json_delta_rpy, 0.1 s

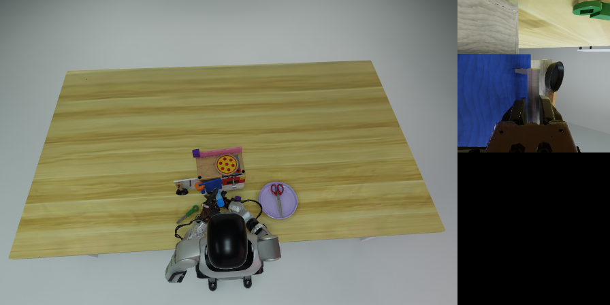R 286 95 111, 50 85 -17, -86 51 0, 11. L 240 27 283, 74 -53 41, 22 77 60, 22. Camera -110 -7 1299, 46 -1 -89, -4 -100 -1

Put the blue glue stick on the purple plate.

{"right": {"position": {"x": 0.0, "y": -0.4, "z": 0.1}, "rotation": {"roll": 0.0, "pitch": -0.1, "yaw": 0.1}, "grip": 0.00}, "left": {"grip": 0.00}}
